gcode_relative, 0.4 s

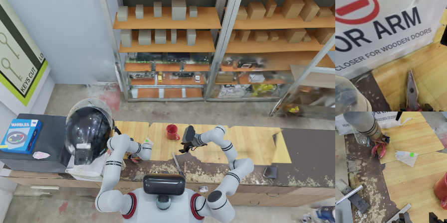R 359 -102 199, 13 49 -86, 97 -26 0, 44. L 374 248 20, 25 44 -86, 86 -50 0, 35. Camera -138 -9 1342, 55 0 -83, 2 -100 1

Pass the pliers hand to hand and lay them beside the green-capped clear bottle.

T1 G91 G1 X0.0 Y0.0 Z0.0 A0.0 B0.0 C0.0 S45.5
T2 G91 G1 X0.0 Y0.6 Z-0.4 A-0.3 B-0.1 C0.1 S50.3
